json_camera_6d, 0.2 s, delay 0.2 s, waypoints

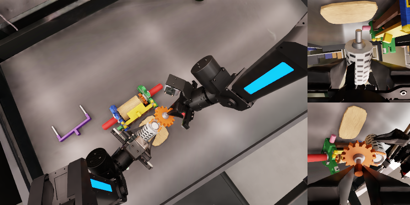R 55 28 612, -66 34 67, -29 71 -65, 16. L -20 98 654, 63 -63 45, -71 -70 2, 46. Camera 767, -1 -19 -98
{"right": {"position": [0.055, 0.028, 0.612], "rotation": [0.693, 0.621, 0.366, -0.292, 0.706, -0.645], "gripper": 0.016}, "left": {"position": [-0.020, 0.098, 0.654], "rotation": [-0.305, 0.337, 0.891, -0.713, -0.700, 0.021], "gripper": 0.046}}

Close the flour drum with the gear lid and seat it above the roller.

{"right": {"position": [0.047, 0.031, 0.609], "rotation": [0.692, 0.621, 0.369, -0.291, 0.707, -0.644], "gripper": 0.000}, "left": {"position": [-0.019, 0.098, 0.653], "rotation": [-0.305, 0.334, 0.892, -0.710, -0.704, 0.021], "gripper": 0.000}}
